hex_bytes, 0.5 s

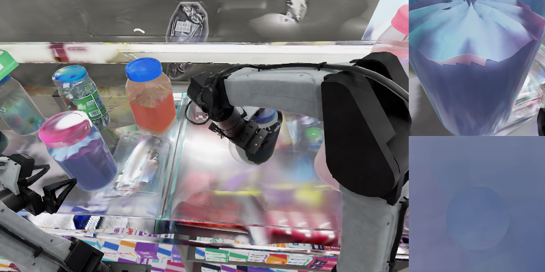R 87 457 427, 35 86 38, 75 0 -67, 98. L -386 457 312, 42 33 84, 89 0 -45, 98. Camera 568, -3 72 69, 100 4 0

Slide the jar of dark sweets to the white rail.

A5F86F9917D281D849012800800800800800800000
